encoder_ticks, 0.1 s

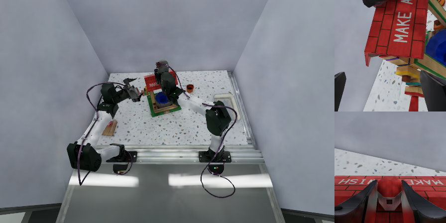R joints 47 104 85 20 29 -3, 444 40 321, 96 29 3, 29 -96 1, 26. L joints -8 63 51 0 42 53, 346 164 301, 64 -76 -12, -59 -38 -71, 85. Camera -208 -47 932, 51 5 -86, 1 -100 -5
2579,3227,3018,2278,2382,2019,26,1957,2761,2630,2053,2523,2652,85

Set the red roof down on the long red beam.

2577,3243,3009,2240,2380,2023,0,1957,2761,2630,2053,2523,2652,86
